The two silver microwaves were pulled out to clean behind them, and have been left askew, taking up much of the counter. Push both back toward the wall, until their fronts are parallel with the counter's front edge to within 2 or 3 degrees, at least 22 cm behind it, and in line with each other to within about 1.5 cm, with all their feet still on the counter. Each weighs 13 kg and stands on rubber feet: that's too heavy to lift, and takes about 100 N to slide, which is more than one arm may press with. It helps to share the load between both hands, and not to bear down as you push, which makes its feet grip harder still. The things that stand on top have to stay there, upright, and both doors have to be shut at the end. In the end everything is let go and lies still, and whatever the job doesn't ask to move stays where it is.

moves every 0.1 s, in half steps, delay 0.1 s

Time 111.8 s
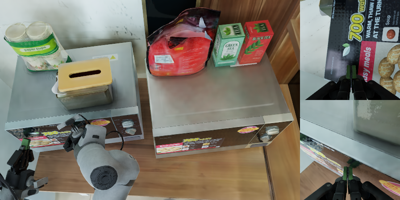C561 R421719343450560562579503561000e530662225 L373724337526457586509590542000e385660210

R499502496 L504500489
R499502496 L504498492
R501502494 L504498492
R501502494 L502498490
R502502496 L501498492
L499496493
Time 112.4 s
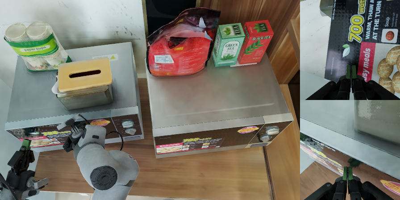C561 R421720343450560562579504561000e529662225 L374725336526457586510590542000e385660210

L500496497
R503498498 L501496502
R503498498 L502496503
R503496498 L502496503
R502496499
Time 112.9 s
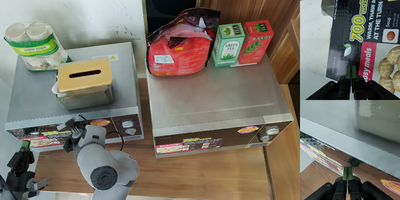C561 R421720343450561562579503561000e529662225 L374724336525456586510590543000e385660209

hold
hold
hold
hold
hold
